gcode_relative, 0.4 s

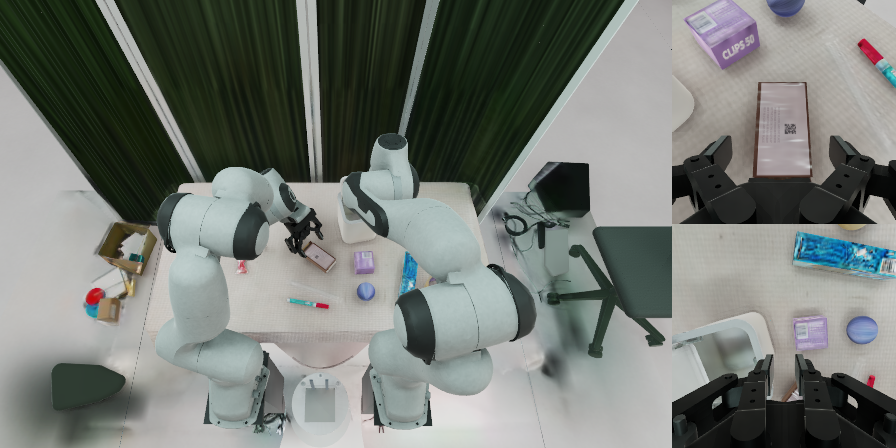R 433 -173 262, 0 0 -100, -100 4 0, 21. L 416 35 64, -36 -46 -81, -79 62 0, 85. Camera -187 -31 1250, 51 -1 -86, 0 -100 2

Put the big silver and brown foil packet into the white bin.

T1 G91 G1 X-29.3 Y-48.5 Z7.1 A0.2 B0.1 C-6.6 S78.5
T2 G91 G1 X-4.9 Y-5.6 Z-26.3 A0.0 B0.0 C0.0 S52.0
